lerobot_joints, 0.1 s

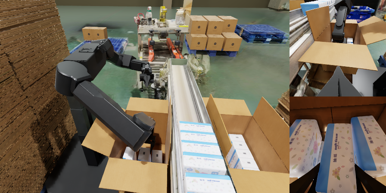R joints -68 28 120 -96 -60 2 83, 323 -193 140, -3 -48 -88, 100 -7 0, 56. L joints 9 -56 -20 107 59 -58 -19, 296 171 360, 13 -96 -26, -99 -13 0, 0. Camera 386 -788 933, -9 82 -56, 99 11 0
{"right_j1.pos": -68.3, "right_j2.pos": 27.8, "right_j3.pos": 120.4, "right_j4.pos": -95.7, "right_j5.pos": -59.8, "right_j6.pos": 2.3, "right_j7.pos": 83.3, "right_grip.pos": 56, "left_j1.pos": 9.0, "left_j2.pos": -55.8, "left_j3.pos": -19.9, "left_j4.pos": 106.9, "left_j5.pos": 58.6, "left_j6.pos": -57.6, "left_j7.pos": -18.7, "left_grip.pos": 0}

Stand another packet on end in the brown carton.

{"right_j1.pos": -67.4, "right_j2.pos": 27.5, "right_j3.pos": 121.1, "right_j4.pos": -95.2, "right_j5.pos": -59.9, "right_j6.pos": 2.8, "right_j7.pos": 83.3, "right_grip.pos": 16, "left_j1.pos": 9.0, "left_j2.pos": -55.8, "left_j3.pos": -19.9, "left_j4.pos": 106.9, "left_j5.pos": 58.6, "left_j6.pos": -57.6, "left_j7.pos": -18.7, "left_grip.pos": 0}
